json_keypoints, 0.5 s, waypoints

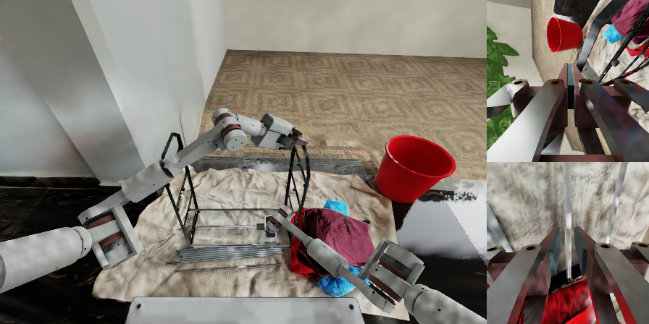R 665 -114 47, 50 -7 -87, 87 1 50, 18. L 671 -182 559, 40 -73 -55, -26 48 -84, 0. Base. Camera 113 1 1029, 71 0 -71, 0 -100 0
{"right": {"points": [605.5, -106.1, 151.3, 648.6, -114.6, 38.1, 681.2, -114.1, 56.7]}, "left": {"points": [622.6, -93.8, 625.2, 668.1, -177.0, 551.0, 673.2, -186.7, 567.8]}, "base": [0.0, 0.0, 0.000]}

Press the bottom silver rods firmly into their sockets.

{"right": {"points": [585.7, -103.0, 171.3, 629.3, -109.8, 58.3, 660.7, -110.0, 76.2]}, "left": {"points": [623.3, -93.7, 623.6, 667.4, -175.3, 546.9, 672.6, -185.5, 563.3]}, "base": [0.0, 0.0, -0.001]}
